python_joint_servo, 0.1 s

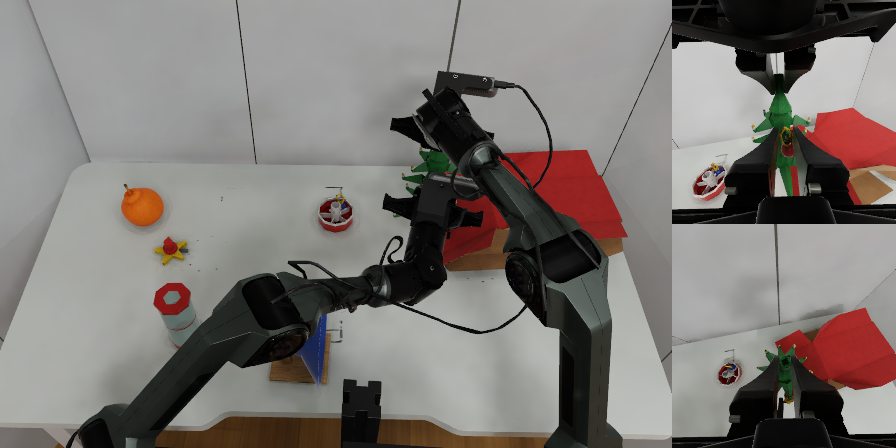R joints 26 118 -115 -30 62 47, 519 -159 263, 62 -16 -77, -22 -97 2, 13. L joints -58 142 -109 -74 -48 60, 461 -154 212, 97 -22 -12, -23 -97 -1, 18. Camera -235 9 980, 62 1 -79, 2 -100 0
right.servo_j([0.456, 2.055, -2.007, -0.530, 1.083, 0.815])
right.gripper.move(0.013)
left.servo_j([-1.004, 2.474, -1.905, -1.294, -0.844, 1.043])
left.gripper.move(0.018)

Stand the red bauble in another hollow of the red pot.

right.gripper.move(0.000)
left.servo_j([-1.024, 2.452, -1.847, -1.275, -0.874, 1.001])
left.gripper.move(0.014)
